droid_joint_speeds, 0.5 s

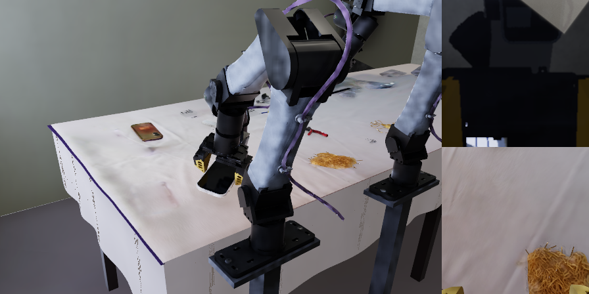R joints -12 76 79 -78 -31 -30, 266 -198 245, 32 46 -83, 44 -85 -30, 45. L joints -13 68 35 -39 0 42, 231 176 60, 31 -8 -95, -79 -58 -21, 76. Camera -417 617 448, 77 -52 -38, -56 -83 0

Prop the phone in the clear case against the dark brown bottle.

[0.30, 0.55, -0.21, -0.03, -0.58, -0.92, 0.52, -0.94, -0.21, -0.27, 0.59, -0.66, 0.15, 0.41]
